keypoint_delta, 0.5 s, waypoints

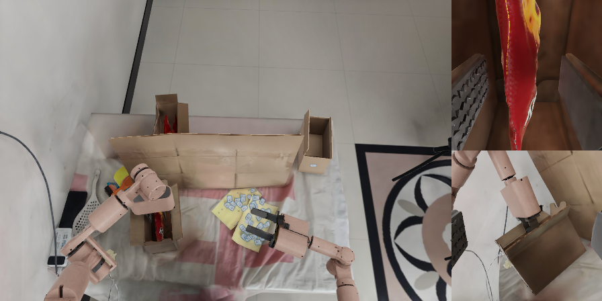R 92 1144 383, -94 -11 34, 25 49 84, 82. L -255 1284 442, 1 100 -9, 99 1 15, 45. Camera 1398, 0 87 49, 100 0 0

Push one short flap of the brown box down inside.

R500500500501502504499498496 L498407496506495470506496469
